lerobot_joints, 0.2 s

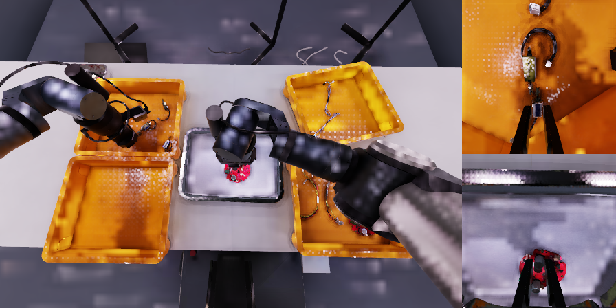R joints -63 -20 59 -82 -42 86 -22, 300 -10 29, 0 0 -100, 1 -100 0, 15. L joints -51 62 -49 -70 71 63 116, 372 371 21, 1 0 -100, -71 -71 -1, 14. Camera 147 3 602, 29 1 -96, 2 -100 0
{"right_j1.pos": -62.7, "right_j2.pos": -20.2, "right_j3.pos": 58.7, "right_j4.pos": -81.9, "right_j5.pos": -41.8, "right_j6.pos": 85.6, "right_j7.pos": -21.7, "right_grip.pos": 34, "left_j1.pos": -51.4, "left_j2.pos": 61.7, "left_j3.pos": -49.5, "left_j4.pos": -69.5, "left_j5.pos": 70.7, "left_j6.pos": 63.2, "left_j7.pos": 115.9, "left_grip.pos": 32}

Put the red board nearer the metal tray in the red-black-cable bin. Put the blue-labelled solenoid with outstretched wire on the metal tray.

{"right_j1.pos": -62.7, "right_j2.pos": -20.2, "right_j3.pos": 58.7, "right_j4.pos": -81.9, "right_j5.pos": -41.8, "right_j6.pos": 85.6, "right_j7.pos": -21.7, "right_grip.pos": 0, "left_j1.pos": -51.4, "left_j2.pos": 61.7, "left_j3.pos": -49.5, "left_j4.pos": -69.6, "left_j5.pos": 70.7, "left_j6.pos": 63.1, "left_j7.pos": 115.8, "left_grip.pos": 0}
